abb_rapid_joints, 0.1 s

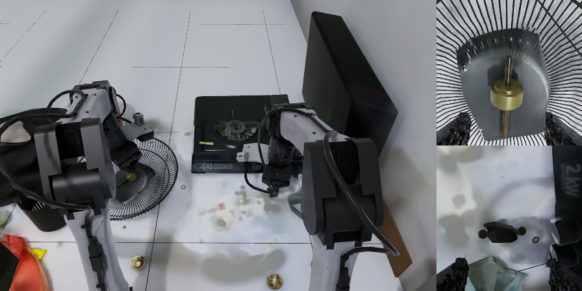R joints 10 112 87 -56 3 -73, 402 -120 75, 17 -2 -98, 98 -13 17, 63. L joints 16 120 101 -66 6 55, 409 282 83, 11 -8 -99, -64 -77 -1, 58. Camera -146 -12 745, 70 5 -72, 8 -100 0
T_ROB_R: MoveAbsJ [9.6,111.8,87.4,-55.7,2.6,-73.4], vmax, fine, tool0;
T_ROB_R: g_MoveTo 62.8;
T_ROB_L: MoveAbsJ [16.3,119.7,100.7,-66.2,6.5,55.1], vmax, fine, tool0;
T_ROB_L: g_MoveTo 58.3;

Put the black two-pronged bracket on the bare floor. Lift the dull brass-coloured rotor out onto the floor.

T_ROB_R: MoveAbsJ [9.7,112.6,86.5,-54.6,2.7,-73.5], vmax, fine, tool0;
T_ROB_R: g_MoveTo 62.2;
T_ROB_L: MoveAbsJ [16.5,119.9,99.2,-64.9,6.4,55.6], vmax, fine, tool0;
T_ROB_L: g_MoveTo 58.0;
